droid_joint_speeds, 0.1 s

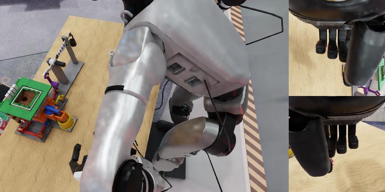R joints 33 -10 -19 -17 -58 -32 -31, 35 -157 235, 10 47 -88, 99 -12 5, 13, tips 5 98 210, -9 156 198, -14 79 131, -32 79 122, -51 87 115. L joints -21 87 -80 -10 -61 -64 40, 139 200 279, 56 -83 -7, -71 -52 48, 59, tips -52 -77 190, -71 -190 183, -50 -79 119, -66 -78 108, -83 -83 96. Camera -54 359 879, 8 -48 -87, -99 -17 0

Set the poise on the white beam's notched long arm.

[-0.27, -0.07, 0.02, -0.37, 0.00, 0.14, 0.33, 1.00, 0.000, 0.000, 0.000, 0.000, 0.000, 0.000, 0.000, 0.000, 0.000, 0.000, 0.000, 0.000, 0.000, 0.000, 0.000, 0.00, 0.00, 0.00, 0.00, 0.00, 0.00, 0.00, 0.41, 0.000, 0.000, 0.000, 0.000, 0.000, 0.000, 0.000, 0.000, 0.000, 0.000, 0.000, 0.000, 0.000, 0.000, 0.000]
